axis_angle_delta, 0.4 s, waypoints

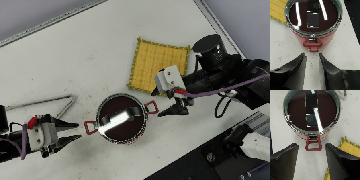R 226 -114 228, 17 86 -48, 98 -21 -3, 49. L 269 113 210, -16 -92 -35, -99 17 1, 22. Camera 158 2 775, 23 -14 -96, -48 -88 1

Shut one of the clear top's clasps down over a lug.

right position: -0.2 -1.1 -1.0; rotation: 0.90 -0.27 0.34 6.5; gripper: 2.1
left position: 0.0 0.0 0.0; rotation: -0.39 0.55 0.74 0.4; gripper: 2.2
